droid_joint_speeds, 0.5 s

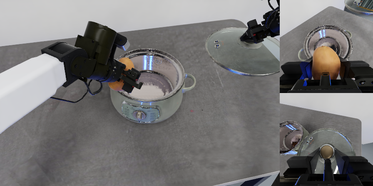R joints -26 107 114 -65 -26 -34, 439 -436 245, 58 17 -80, 26 -96 -1, 44. L joints -41 117 107 -35 5 7, 418 -75 178, 46 -52 -72, -76 -66 -1, 51. Camera -10 -23 612, 63 -13 -76, -20 -98 0

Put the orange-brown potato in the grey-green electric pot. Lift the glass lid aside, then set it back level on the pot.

[-0.09, 0.10, 0.14, -0.10, -0.06, -0.09, 1.00, -0.10, 0.52, 0.78, -0.18, -0.14, -0.14, 0.86]
